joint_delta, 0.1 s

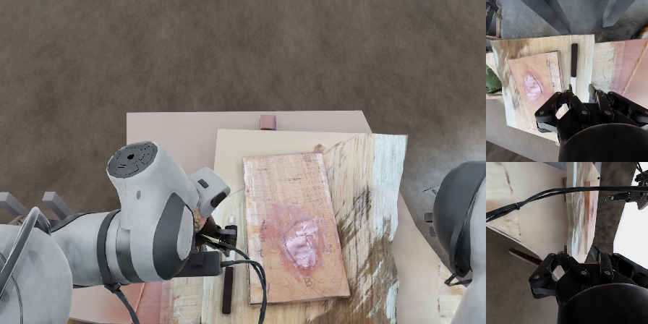R joints 1 40 -51 -117 69 79 -69, 447 -437 115, 25 83 -50, 14 48 87, 60. L joints -18 -5 -9 -151 -29 149 2, 388 27 131, -1 -25 -97, 6 97 -25, 44. Camera 119 -25 853, 56 -1 -83, -1 -100 0

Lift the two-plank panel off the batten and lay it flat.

R500499500499501501500500 L515542545538352468682506
